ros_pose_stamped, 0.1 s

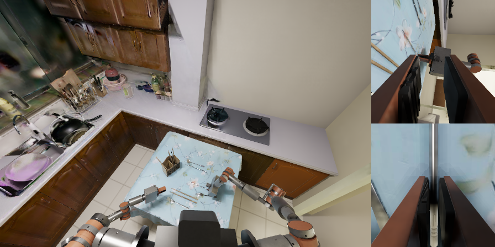R 419 -151 16, 9 22 -97, 93 -36 0, 7. L 360 213 152, 48 -85 -21, 10 -18 98, 17. Camera -71 32 1318, 69 3 -72, 3 -100 0
right_pose: {position: {x: 0.4190, y: -0.1509, z: 0.0158}, orientation: {x: -0.818, y: -0.562, z: -0.099, w: 0.068}}
right_gripper: {position: 0.0069}
left_pose: {position: {x: 0.3596, y: 0.2130, z: 0.1521}, orientation: {x: 0.752, y: 0.198, z: 0.160, w: 0.608}}
left_gripper: {position: 0.0166}

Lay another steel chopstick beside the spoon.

right_pose: {position: {x: 0.4184, y: -0.1507, z: 0.0318}, orientation: {x: -0.819, y: -0.562, z: -0.098, w: 0.068}}
right_gripper: {position: 0.0000}
left_gripper: {position: 0.0162}
